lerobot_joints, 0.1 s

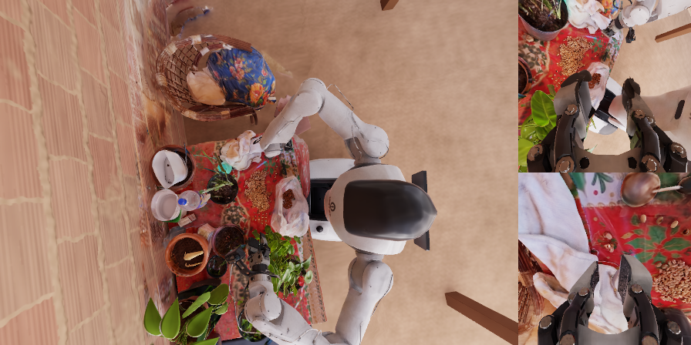R joints 30 -56 -68 -102 -133 -23 -27, 363 -266 48, 0 0 -100, -19 98 0, 24. L joints -26 -27 0 -100 -47 -6 -67, 410 126 468, 8 -77 -63, -66 -52 55, 34. Camera 406 -52 1452, 1 -7 -100, -100 -2 0
{"right_j1.pos": 30.0, "right_j2.pos": -56.0, "right_j3.pos": -67.9, "right_j4.pos": -102.0, "right_j5.pos": -132.6, "right_j6.pos": -22.7, "right_j7.pos": -26.5, "right_grip.pos": 20, "left_j1.pos": -25.9, "left_j2.pos": -26.6, "left_j3.pos": -0.1, "left_j4.pos": -99.6, "left_j5.pos": -47.2, "left_j6.pos": -5.7, "left_j7.pos": -67.4, "left_grip.pos": 28}

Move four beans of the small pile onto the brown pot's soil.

{"right_j1.pos": 27.5, "right_j2.pos": -56.6, "right_j3.pos": -67.6, "right_j4.pos": -100.2, "right_j5.pos": -132.5, "right_j6.pos": -22.2, "right_j7.pos": -25.4, "right_grip.pos": 20, "left_j1.pos": -25.9, "left_j2.pos": -26.6, "left_j3.pos": -0.1, "left_j4.pos": -99.6, "left_j5.pos": -47.2, "left_j6.pos": -5.7, "left_j7.pos": -67.4, "left_grip.pos": 29}
